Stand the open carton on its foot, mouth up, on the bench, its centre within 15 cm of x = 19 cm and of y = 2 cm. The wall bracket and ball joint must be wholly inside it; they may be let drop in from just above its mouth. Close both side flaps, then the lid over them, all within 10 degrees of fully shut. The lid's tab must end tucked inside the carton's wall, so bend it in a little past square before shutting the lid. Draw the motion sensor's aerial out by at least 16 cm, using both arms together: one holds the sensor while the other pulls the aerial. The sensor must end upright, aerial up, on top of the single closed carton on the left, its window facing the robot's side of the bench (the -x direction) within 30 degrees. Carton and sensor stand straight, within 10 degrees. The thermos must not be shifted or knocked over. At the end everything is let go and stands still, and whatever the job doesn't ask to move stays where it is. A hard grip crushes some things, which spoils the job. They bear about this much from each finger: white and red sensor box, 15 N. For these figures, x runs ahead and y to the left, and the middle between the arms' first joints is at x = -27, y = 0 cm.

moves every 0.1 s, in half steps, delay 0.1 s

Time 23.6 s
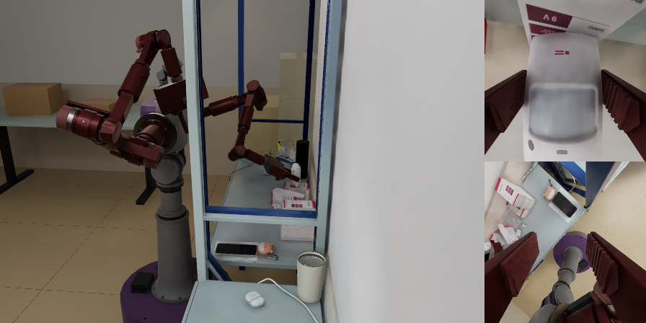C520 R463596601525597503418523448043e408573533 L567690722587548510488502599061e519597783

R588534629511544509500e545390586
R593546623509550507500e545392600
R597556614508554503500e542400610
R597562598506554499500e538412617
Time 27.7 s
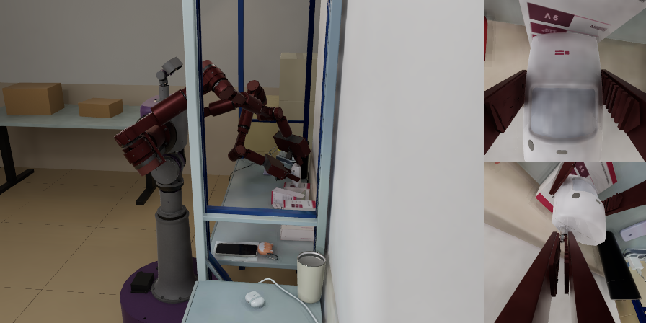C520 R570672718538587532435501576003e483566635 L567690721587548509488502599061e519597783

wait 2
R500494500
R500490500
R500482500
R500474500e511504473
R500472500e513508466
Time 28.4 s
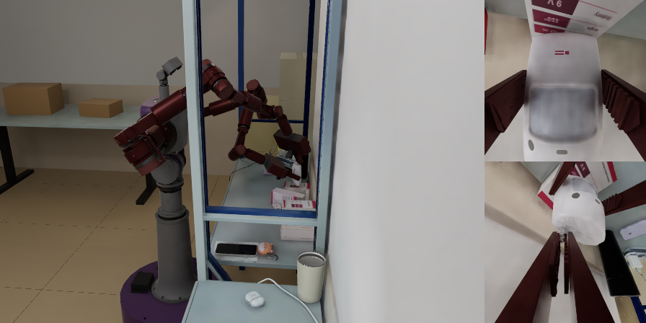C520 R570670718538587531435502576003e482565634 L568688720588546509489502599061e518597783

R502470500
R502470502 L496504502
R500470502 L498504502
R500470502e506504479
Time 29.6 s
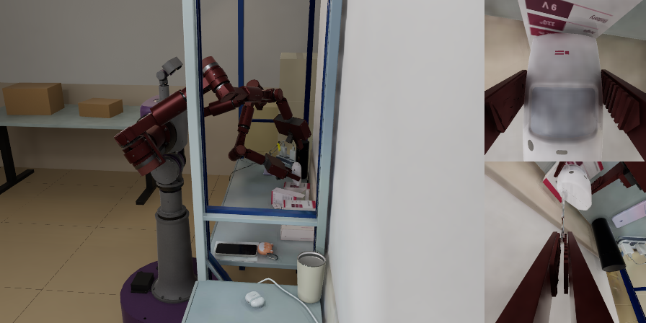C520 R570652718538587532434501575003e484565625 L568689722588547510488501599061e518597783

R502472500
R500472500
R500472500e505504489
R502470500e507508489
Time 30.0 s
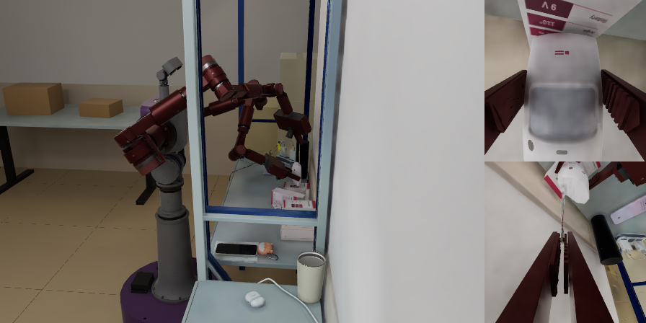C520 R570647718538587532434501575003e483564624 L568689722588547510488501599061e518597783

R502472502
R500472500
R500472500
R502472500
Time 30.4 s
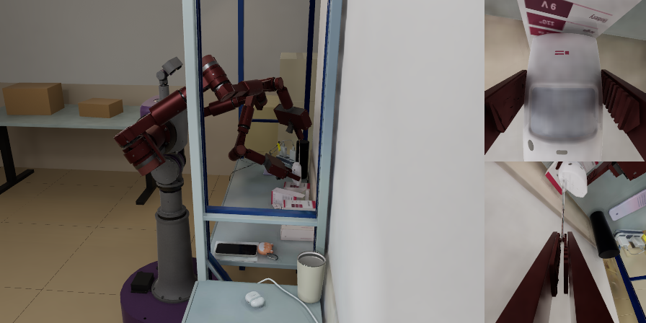C520 R570640718538587532435501576003e484564623 L568689722588547510488501599061e518597783

R502472500e504504496
R500472500e506506495
R500472500
R500472502
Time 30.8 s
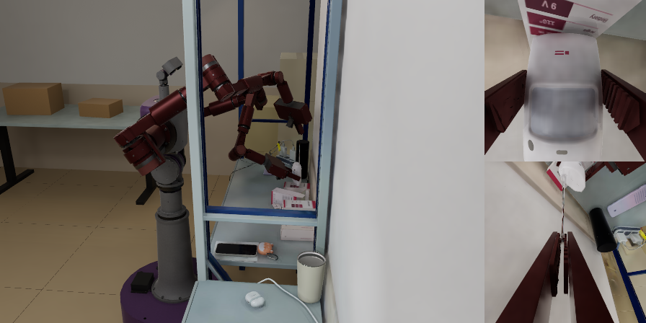C520 R570634718538587532435501576003e484564623 L568689722588547510488501599061e518597783

R500472502
R502478500
R502484500
R500492500e506508497
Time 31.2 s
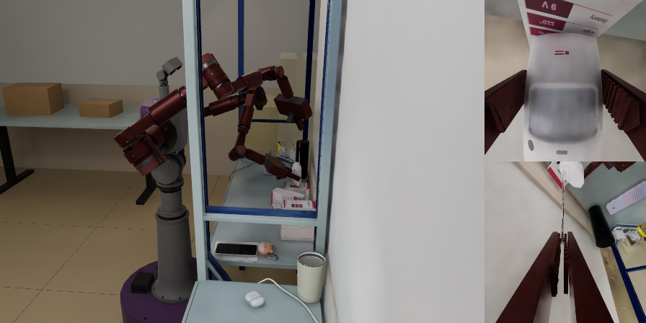C520 R570629718538587532435501576003e483563623 L568689722588547510488501599061e518597783

Re508508495
hold
hold
hold
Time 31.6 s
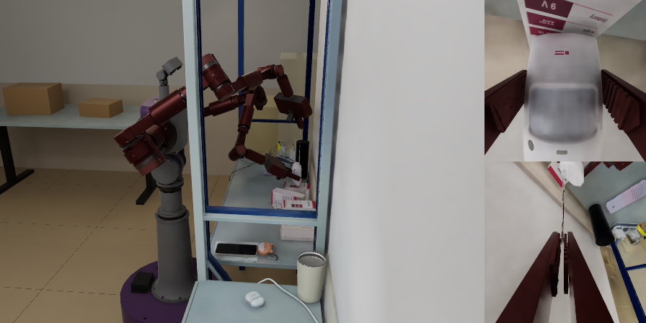C520 R570628718538587532435501576003e483564623 L568689722588547510488501599061e518597783

R500500500500500500540 L500500500500500502532
R500500500500500500540 L500500500500500502532
R500500500500500502524 L500500500500500500514
hold
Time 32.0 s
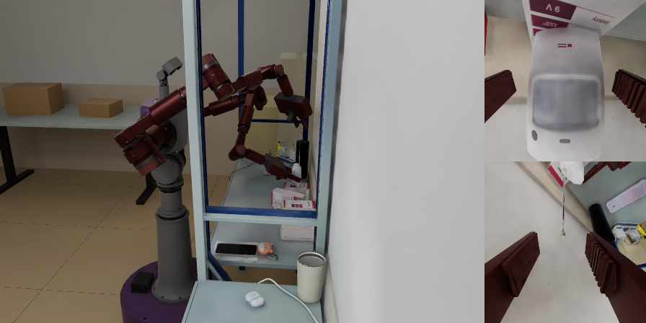C520 R570628718539586532435501576043e483564623 L568689721588547509488502599092e518597783

hold
hold
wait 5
R479492476496506504500e487482487
R422476408486522518500e453438459
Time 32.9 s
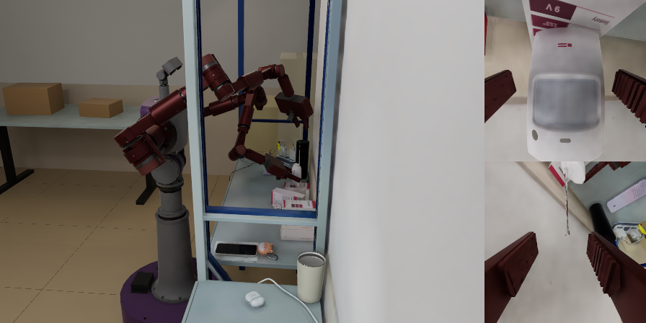C520 R570628717538587531436500577045e481562621 L568689721588547509488502599092e518597783

R351456329473542533500e408396425
R295440276466556540500e366380408
R269440259464560538500e343390402
R285448295469554531500e352420415
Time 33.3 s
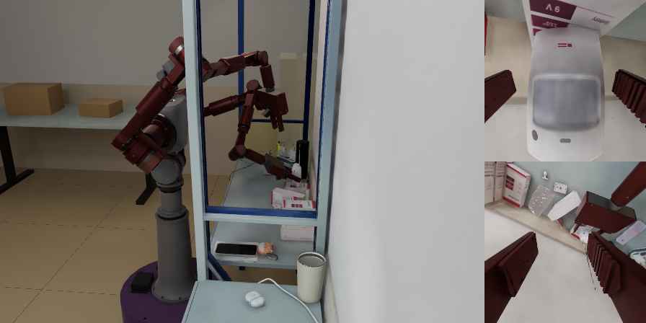C520 R534620679519598502464505593045e464544608 L568689721588547509488502599092e518597783

R358466370480536518500e402458446
R448484449492514505500e460486480
R491496491
hold
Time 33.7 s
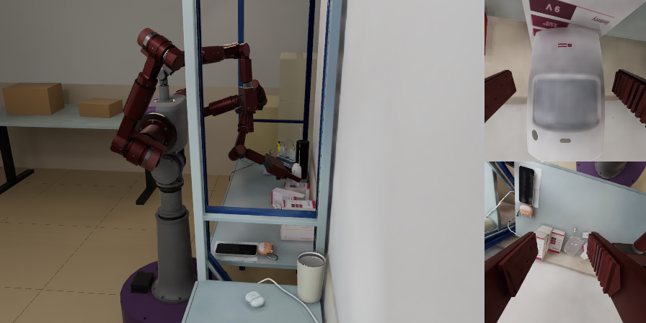C520 R510614656506599487485514598045e445535597 L568689721588547509488502599092e518597783

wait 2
L498500498498496500500e500500496
L492502499494488501500e498504482
L482504498488476501500e495508468
L467508493484466504500e491514451
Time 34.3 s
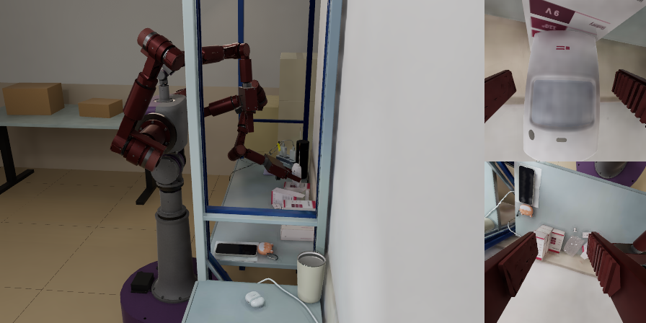C520 R510614656506599487485514598045e445535597 L566689722586548514481505598092e518597780

L451512491482458504500e488516439
L432514489480452504500e483520431
L412516487483452506500e478522430
L396518485485452508500e475522430
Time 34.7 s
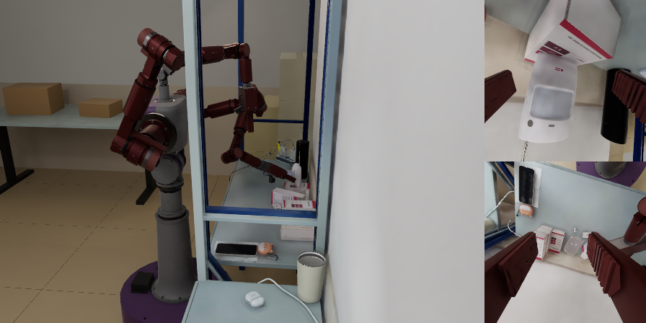C520 R510614656506599487485514598045e445535597 L555692720577554534450518585092e515601768

L388516484489454509500e473522431
L388512484493460511500e473520438
L398508485497468508500e474518448
L418504489499476506500e480514462
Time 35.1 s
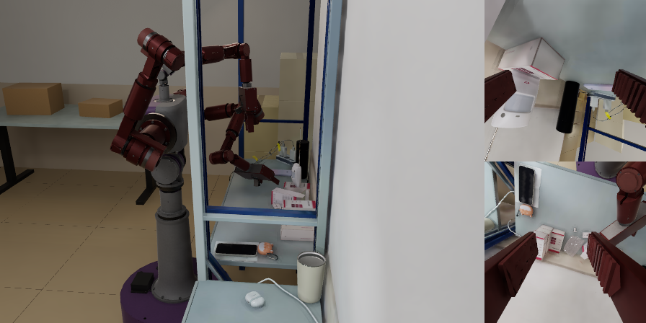C520 R510614656506599487485514598045e445535597 L532694717559561552425520563092e510605755

L449502493498486504500e488508479
L479500496e495504492
L496500498
hold
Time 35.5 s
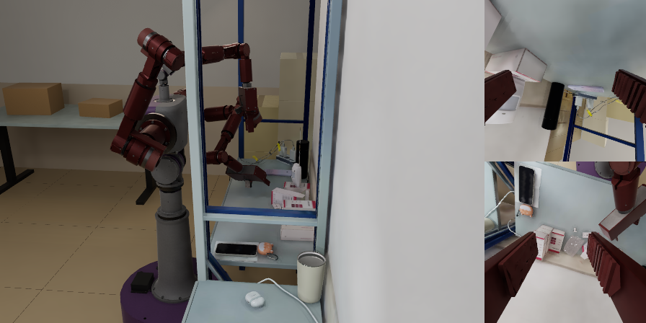C520 R510614656506599487485514598045e445535597 L523695716554563556419518556092e507607750

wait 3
L502504500496490500500e502500502
L510512499480466502500e505494512
L523518492462438502500e513484525
L537516474450414499500e515480531
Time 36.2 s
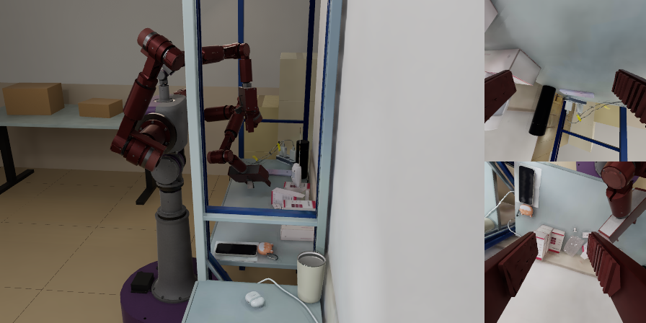C520 R510614656506599487485514598045e445535597 L524697716542570558410522538092e508607752

L547508453440398500500e516478537
L563492427434390499500e516476541
L579468413436390499500e514476539
L589450414442402500500e512478535
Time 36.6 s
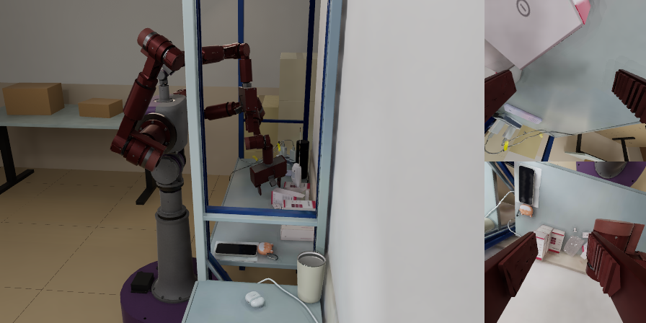C520 R510614656506599487485514598045e445535597 L536698703503593536414521453092e512602759

L581446429452424501500e509482529
L554462456472454501500e506490517
L521482486490484501500e501496506
L502496498
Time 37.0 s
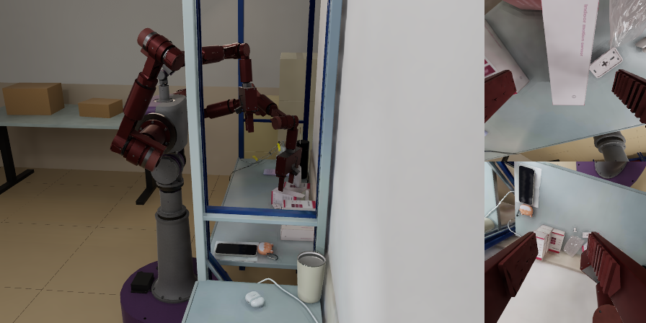C520 R510614656506599487485514598045e445535597 L551688692493600506447501415092e513599765

hold
hold
hold
L498532498498500498500e502504504
L488592501497500494500e507510509
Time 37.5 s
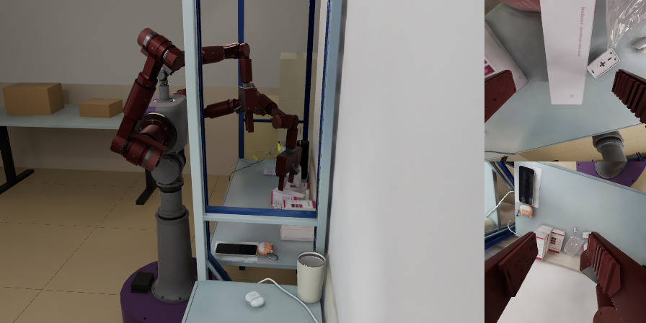C520 R510614656506599487485514598045e445535597 L551689691493600505447501415092e514599765

L481600508497500494500e507512511
L491550507e505506508
L496512502
hold
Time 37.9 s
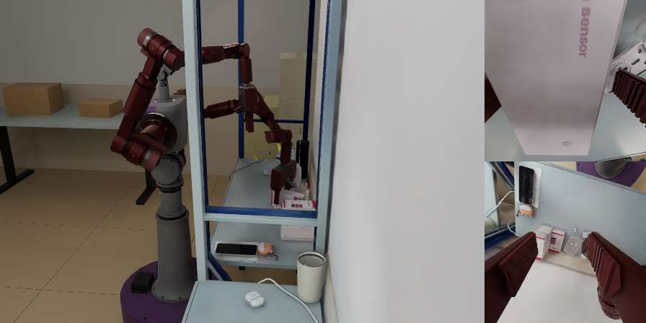C520 R510614656506599487485514598045e445535597 L546705692495600504447500415092e515601767

hold
hold
L502498500500500500493
L504498502500500500493
L504498502500500500487
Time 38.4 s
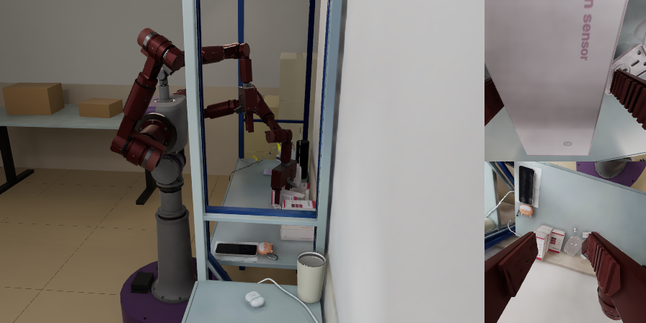C520 R510614656506599487485514598045e445535597 L547704692495600504447500415087e515601767

L504498502500500500487
L504498502500500500487
L504498502500500500487
L502498502500500500487e505510506
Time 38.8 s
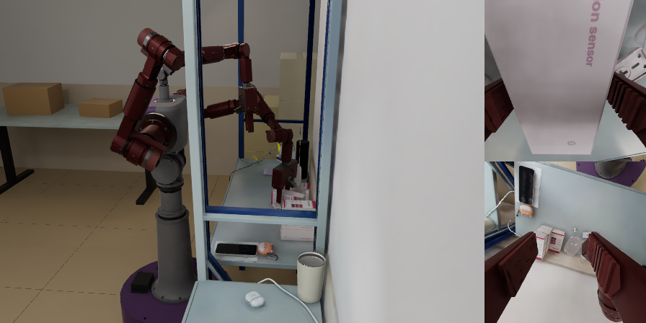C520 R510614656506599487485514598045e445535597 L548704692495600503447500415068e515601767

L500500500500500500492e504510504
hold
hold
hold
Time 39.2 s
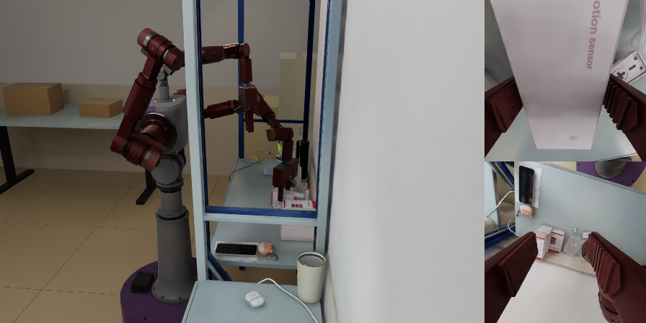C520 R510614656506599487485514598045e445535597 L549703692496600503447501415059e515601768

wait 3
L500500500500500500495
L500500500500500502495
L500500500500500500495
L500500500500500500495
L500500500500500500495
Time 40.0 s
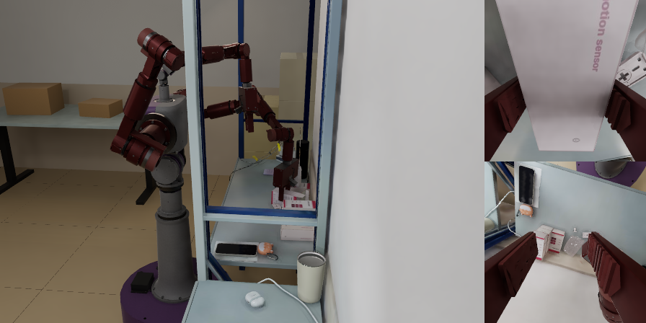C520 R510614656506599487485514598045e445535597 L549703692496600504447501415052e515602768

L500500500500500500495
L500498502500500500495
L500500500
hold
